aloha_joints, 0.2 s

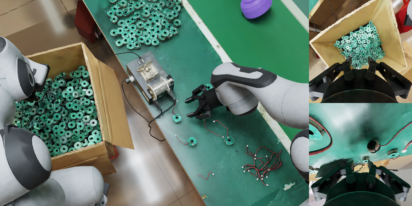R joints -12 29 34 -131 51 142 2, 419 -9 52, -25 65 -72, -95 -32 5, 50. L joints 25 -12 13 -155 4 143 77, 318 555 155, 0 0 -100, -100 -4 0, 55. Camera 31 42 1192, 31 8 -95, 24 -97 0
[0.443, -0.205, 0.226, -2.697, 0.071, 2.491, 1.351, 0.64, -0.203, 0.514, 0.590, -2.289, 0.884, 2.483, 0.028, 0.58]

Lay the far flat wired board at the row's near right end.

[0.443, -0.205, 0.226, -2.697, 0.071, 2.491, 1.351, 0.65, -0.038, 0.375, 0.469, -2.303, 0.667, 2.579, 0.398, 0.66]
